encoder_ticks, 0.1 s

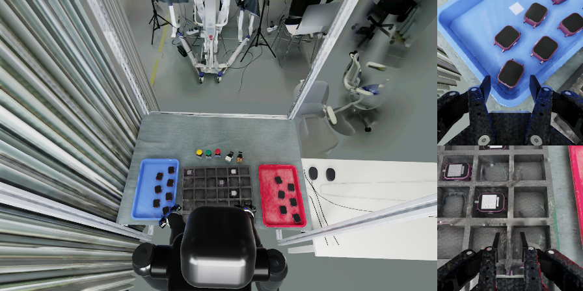R joints 17 -2 20 -124 92 15 69, 293 -153 68, 57 4 -82, 6 -100 0, 30. L joints 23 -13 -5 -122 -110 47 -69, 231 270 64, 36 44 -82, 78 -63 0, 59. Camera 11 -18 1283, 48 1 -88, 4 -100 1
2241,2027,2272,643,3097,2219,2838,30,2305,1896,1986,655,792,2587,1260,59

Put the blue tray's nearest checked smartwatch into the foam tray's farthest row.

2240,2027,2273,643,3097,2220,2838,30,2303,1899,1987,658,797,2587,1262,59
